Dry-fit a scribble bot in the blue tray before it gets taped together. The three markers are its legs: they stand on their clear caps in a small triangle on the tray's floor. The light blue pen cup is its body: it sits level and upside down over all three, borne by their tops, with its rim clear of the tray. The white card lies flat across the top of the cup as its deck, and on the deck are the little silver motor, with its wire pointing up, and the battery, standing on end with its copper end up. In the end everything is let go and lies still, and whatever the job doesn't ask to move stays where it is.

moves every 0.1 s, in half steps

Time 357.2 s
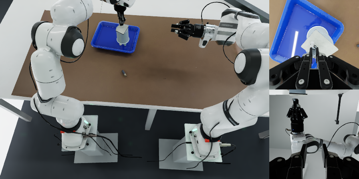C564 R553692445401500513487501401031e615626337 L480722480499600499529499404010e426641374

L510496501
L510496501
L510496501
L510496501
L510496501
L508498502
L504498502
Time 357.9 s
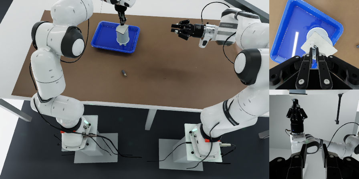C564 R553692445401500513487501401031e615626337 L481721480500600500529500404010e426641374

hold
hold
hold
hold
hold
hold
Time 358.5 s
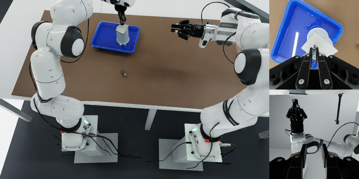C564 R553692445401500513487501401031e615626337 L481721481500600500529500404010e425641374

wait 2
L500506498
L498512498
L498516498
L498522498
L498520498
L498516496
